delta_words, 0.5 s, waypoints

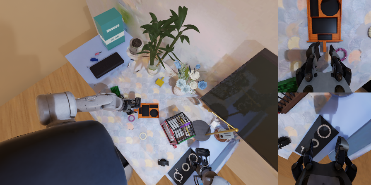R 362 955 -98, 4 94 34, 99 -1 -10, 76. L -30 994 248, 61 79 0, -1 0 -100, 29. Camera 1020, 0 93 36, 100 0 0

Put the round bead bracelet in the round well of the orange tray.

R down 40 away 14 tipaway 0 open 1 L left 20 up 40 away 30 tipnear 5 ccw 10 tipright 4 open 14
